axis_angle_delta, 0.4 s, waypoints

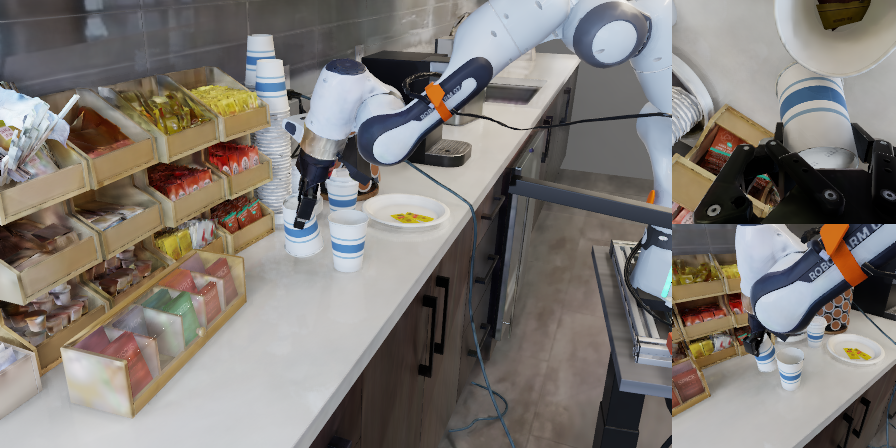R 741 198 118, 35 -16 -92, -30 91 -27, 68. Camera 293 1323 598, 29 -88 -38, -95 -31 0

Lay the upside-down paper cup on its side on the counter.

position: 0.1 1.7 -0.3; rotation: -0.76 0.10 0.64 22.8; gripper: 6.8
